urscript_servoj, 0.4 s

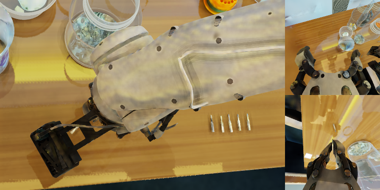R joints -162 108 128 -86 -3 -17 37, 287 62 38, 1 1 -100, 87 49 1, 3. L joints 109 -80 -121 -134 51 -29 -61, 358 335 218, 79 -24 -57, -27 -96 2, 120. Camera 138 193 847, 21 -23 -95, -5 -97 22
servoj([-2.8343, 1.8899, 2.2399, -1.4946, -0.0485, -0.2941, 0.6472]) # right
rq_move(249) # right
servoj([1.9027, -1.4042, -2.1164, -2.3372, 0.8888, -0.5014, -1.0601]) # left
rq_move(0) # left

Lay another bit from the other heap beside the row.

servoj([-2.7649, 1.7723, 2.1883, -1.6700, -0.3767, -0.3893, 0.5021]) # right
rq_move(255) # right
